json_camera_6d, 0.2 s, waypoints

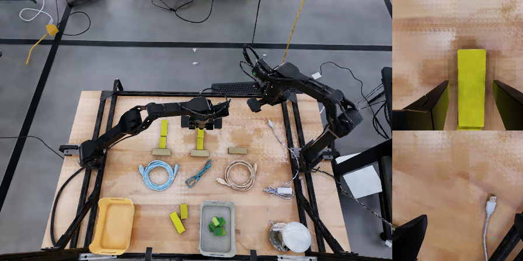R 299 -100 1041, 0 40 92, 90 -39 17, 80. L 22 -19 1115, -2 22 97, 100 3 1, 37. Camera 1043, 1 -41 -91
{"right": {"position": [0.299, -0.100, 1.041], "rotation": [-0.426, -0.829, 0.363, 0.905, -0.389, 0.174], "gripper": 0.080}, "left": {"position": [0.022, -0.019, 1.115], "rotation": [0.023, -0.974, 0.225, 1.000, 0.026, 0.011], "gripper": 0.037}}

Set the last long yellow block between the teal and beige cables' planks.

{"right": {"position": [0.300, -0.100, 1.041], "rotation": [-0.423, -0.830, 0.365, 0.906, -0.386, 0.172], "gripper": 0.080}, "left": {"position": [0.020, -0.024, 1.078], "rotation": [0.019, -0.975, 0.220, 1.000, 0.019, 0.000], "gripper": 0.037}}
